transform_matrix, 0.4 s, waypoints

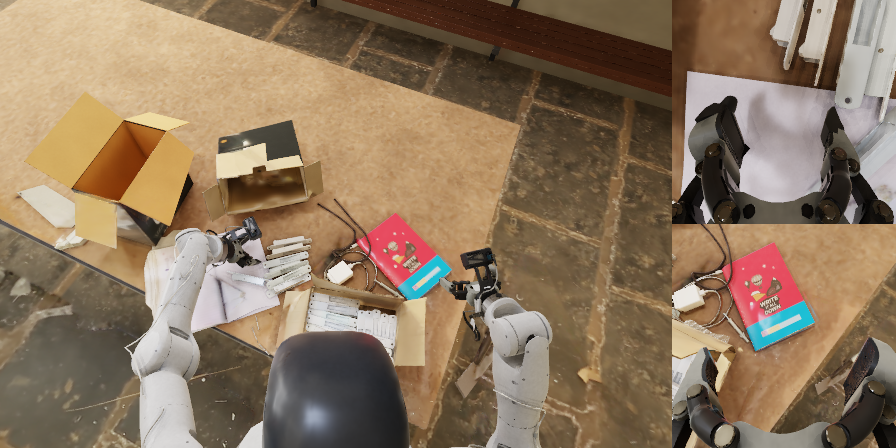R 458 -350 254, 78 20 -60, 24 -97 -1, 121. L 617 248 34, 35 -49 -80, -87 -49 -8, 73. Camera 70 -4 1225, 48 -1 -88, 0 -100 2
right matrix: 0.581 0.244 0.776 0.458 0.135 -0.970 0.204 -0.350 0.802 -0.013 -0.597 0.254; gripper: 0.121
left matrix: 0.350 -0.869 0.350 0.617 -0.723 -0.489 -0.489 0.248 0.596 -0.082 -0.799 0.034; gripper: 0.073

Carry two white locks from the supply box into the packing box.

left matrix: 0.353 -0.861 0.367 0.636 -0.722 -0.500 -0.479 0.179 0.595 -0.096 -0.798 0.019; gripper: 0.075
